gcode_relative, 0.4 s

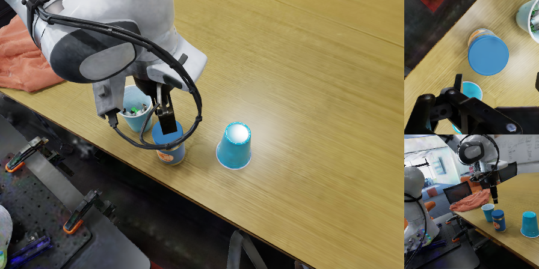R 417 -143 211, 0 1 -100, 57 82 1, 87. Camera 212 -421 772, 34 29 -89, 64 -77 -1

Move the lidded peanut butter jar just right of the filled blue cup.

G91 G1 X-0.2 Y-1.7 Z-0.8 A-0.4 B0.2 C0.4 S87.6
